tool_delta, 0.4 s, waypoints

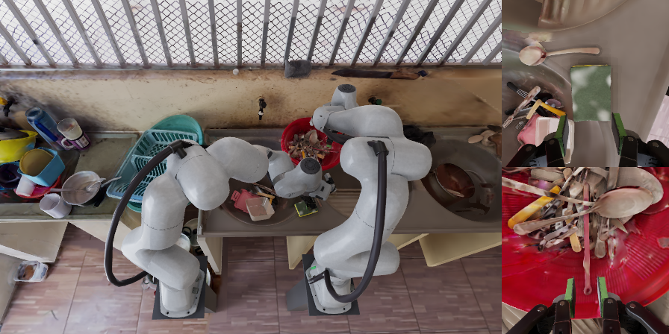R 409 1083 790, 6 100 -3, 42 0 91, 30. L 268 1128 492, 16 99 5, 31 0 -95, 55. Camera 1217, 1 86 51, 100 -2 0

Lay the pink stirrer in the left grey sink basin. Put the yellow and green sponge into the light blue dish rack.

R504499528500500500499 L502502528500500500532
